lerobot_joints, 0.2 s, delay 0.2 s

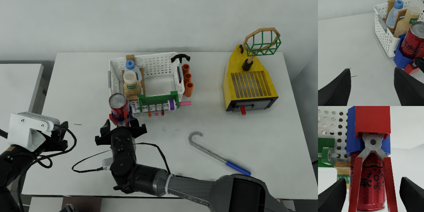R joints 75 119 -93 -65 53 -86, 288 155 176, 82 24 -51, -28 96 1, 61. L joints 42 47 -43 -51 65 66, 237 308 267, 80 -18 -58, -22 -98 0, 49. Camera 3 14 854, 44 3 -90, 2 -100 -3
{"right_j1.pos": 74.8, "right_j2.pos": 119.2, "right_j3.pos": -93.1, "right_j4.pos": -65.4, "right_j5.pos": 52.8, "right_j6.pos": -86.2, "right_grip.pos": 69, "left_j1.pos": 42.3, "left_j2.pos": 46.6, "left_j3.pos": -42.6, "left_j4.pos": -50.7, "left_j5.pos": 64.6, "left_j6.pos": 65.8, "left_grip.pos": 55}

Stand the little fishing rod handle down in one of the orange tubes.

{"right_j1.pos": 78.2, "right_j2.pos": 114.6, "right_j3.pos": -89.5, "right_j4.pos": -63.6, "right_j5.pos": 56.6, "right_j6.pos": -85.2, "right_grip.pos": 70, "left_j1.pos": 42.3, "left_j2.pos": 46.6, "left_j3.pos": -42.6, "left_j4.pos": -50.7, "left_j5.pos": 64.6, "left_j6.pos": 65.8, "left_grip.pos": 55}
